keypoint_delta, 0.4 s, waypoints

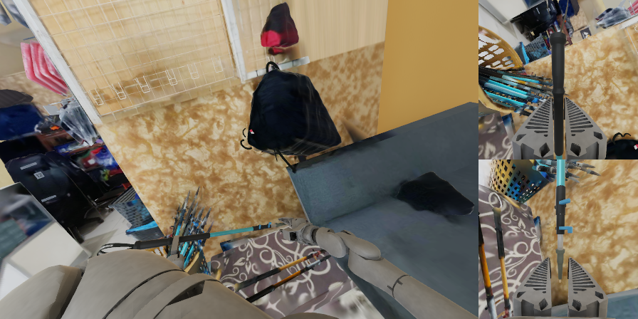R 58 666 583, -44 48 76, 15 -80 59, 45. L -398 470 429, -34 9 94, 32 -92 21, 27. Base. Head 35 27. Camera 1152, -10 38 92, 97 26 0

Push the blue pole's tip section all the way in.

R496500507501495503500504496 L500500500491525495509476506 B500500500
